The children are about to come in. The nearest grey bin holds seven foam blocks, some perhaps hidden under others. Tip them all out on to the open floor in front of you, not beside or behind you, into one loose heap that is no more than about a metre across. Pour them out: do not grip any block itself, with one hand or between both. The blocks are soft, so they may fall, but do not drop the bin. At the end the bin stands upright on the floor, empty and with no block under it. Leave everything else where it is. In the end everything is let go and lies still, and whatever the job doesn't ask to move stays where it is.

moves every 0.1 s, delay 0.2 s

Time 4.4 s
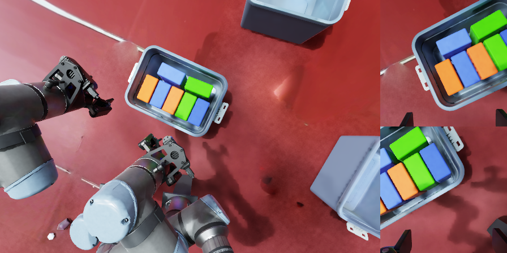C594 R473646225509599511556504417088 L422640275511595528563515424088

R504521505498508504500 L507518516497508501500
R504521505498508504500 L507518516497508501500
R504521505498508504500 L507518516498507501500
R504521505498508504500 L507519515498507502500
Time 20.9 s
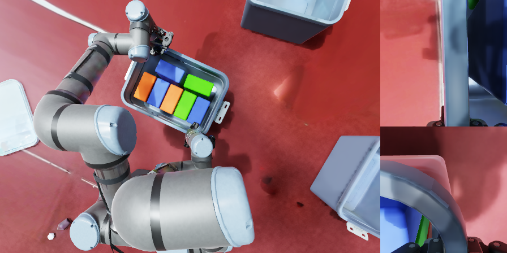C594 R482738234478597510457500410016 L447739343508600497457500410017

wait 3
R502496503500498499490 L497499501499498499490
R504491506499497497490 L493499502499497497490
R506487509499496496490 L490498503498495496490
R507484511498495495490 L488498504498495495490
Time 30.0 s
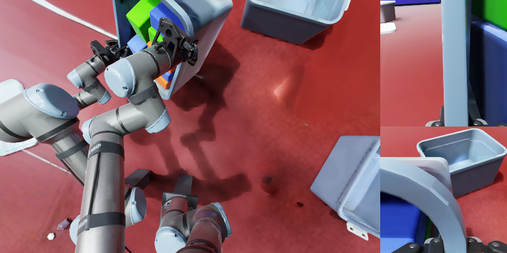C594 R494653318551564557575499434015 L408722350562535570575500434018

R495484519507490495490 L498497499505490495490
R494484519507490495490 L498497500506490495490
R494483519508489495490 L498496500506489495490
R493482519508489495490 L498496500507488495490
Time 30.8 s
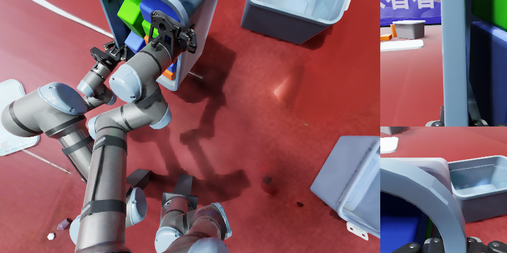C594 R491646326545554571585499447015 L406719351551523583585501448018

R493482518509488496490 L497494501507488495490
R492481519510487496490 L497493502508487495490
R491480518511487496490 L497492502509487495490
R491480518511486496490 L496492502510486496490
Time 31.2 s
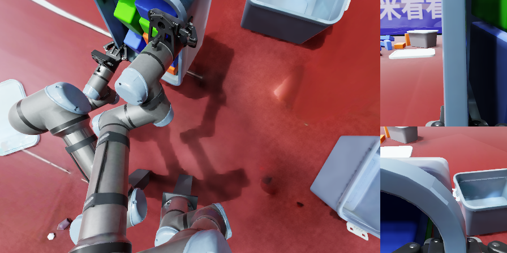C594 R489642330538547579590499457015 L405716351543515589590500457018

R492481516510488497490 L497493502509488496490
R491481516511487497490 L496492502510487496490
R491480515512486497490 L495490502510487496490
R490479515513485497490 L494489502511486496490
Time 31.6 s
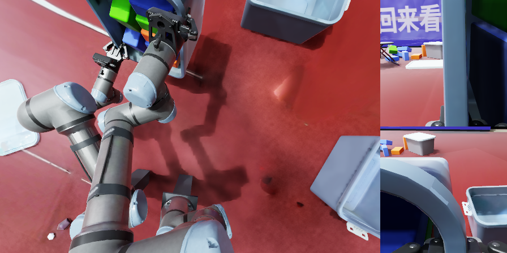C594 R488639333532541586594499466015 L404714352534507594594500466018

R492483512511488497490 L496492501509489497490
R492482511512488497490 L495490502510488497490
R491480510514487498490 L495488502512487497490
R492480509514487498490 L494487503512487497490
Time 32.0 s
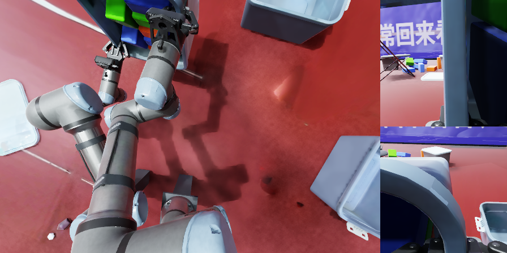C594 R486634337522531593597500477015 L402710353523497597597500477018

R492480507515486498490 L493485502513486497490
R492480504516486498490 L492484502514486498490
R492480502516486499490 L491482502515486498490
R493484501513489499490 L494487501511490499490
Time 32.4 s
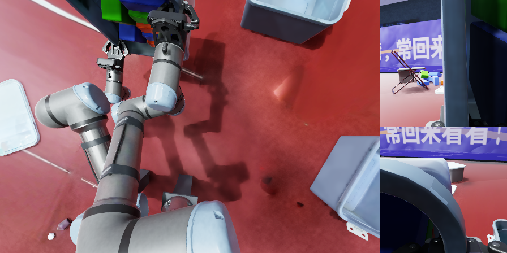C594 R484630339512520597599500488015 L400706354511486598599500489018

R494484499513490500490 L493486501511491499490
R494485496513491500490 L493486500511492499490
R495485494514491500490 L493484500512491499490
R495485494513491500490 L493485500512492500490
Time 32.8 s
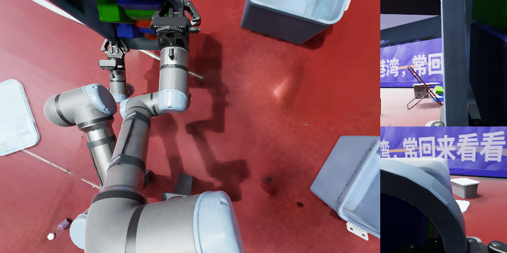C594 R483626339503509600600500497015 L398701355502475597600500498018

R496486491514492500490 L493483499512492500490
R496486489514493501490 L493483499512493500490
R496487486514493501490 L492481498513493500490
R497487484514493501490 L492481498513494501490
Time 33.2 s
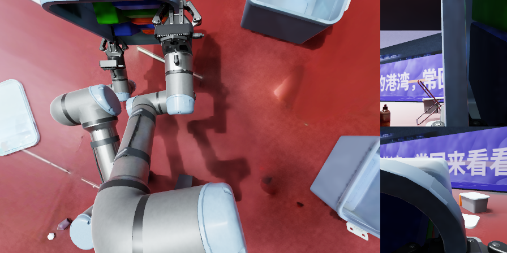C594 R482623337496498600600500504015 L396697355496465594600500505018

R497489486512494501490 L493484498511495501490
R498490484512495501490 L494484498511496501490
R498491482511496501490 L494484497510496501490
R498491480512497501490 L494483497511496501490
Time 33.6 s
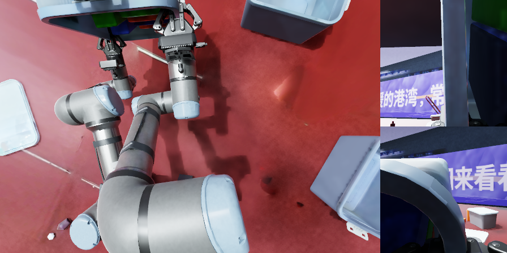C594 R481620334490488599600500510015 L394691355492455589600500509018

R498491478512497501490 L493481497511497501490
R498491477513497501490 L493481497511497501490
R498493482510498501490 L494486497509498501490
R498494481510498501490 L495486497508498501490
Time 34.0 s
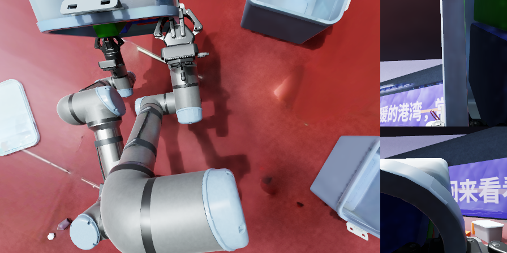C594 R481618329488478597599500512015 L392686354490447584599500512018

R498495480509499501490 L495486496508499501490
R498495478509499501490 L495485496508499501490
R498495478509499502490 L495485496508499501490
R498495478509499502490 L495485496508499501490
